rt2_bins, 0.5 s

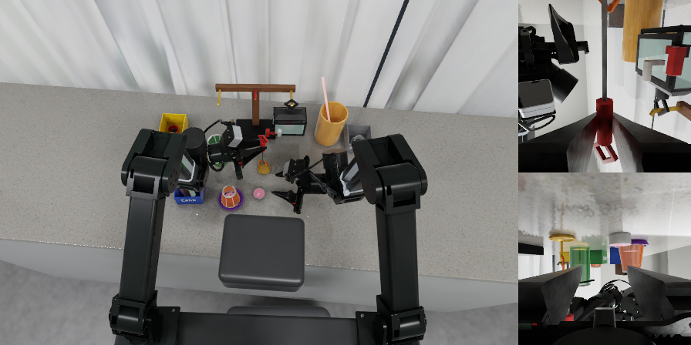R 382 -31 55, 18 88 -44, -98 22 2, 55. L 453 16 147, 22 -98 0, 98 22 0, 15. Camera -17 17 920, 45 1 -89, 2 -100 0

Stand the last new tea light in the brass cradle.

0 119 142 119 137 124 137 87 128 128 128 128 128 128 255
